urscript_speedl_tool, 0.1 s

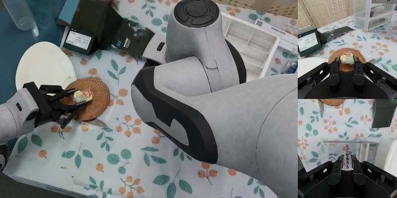R 80 695 350, 2 100 6, 45 -7 89, 21. L -208 806 395, 65 52 56, 57 15 -81, 34. Camera 862, 0 90 44, 100 0 0

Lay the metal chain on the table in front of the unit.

speedl(in_tool([0.003, -0.001, 0.001, 0.00, 0.00, 0.00]), a=5) # right
rq_move(193) # right
speedl(in_tool([0.000, 0.000, 0.000, 0.00, 0.00, 0.00]), a=5) # left
rq_move(254) # left
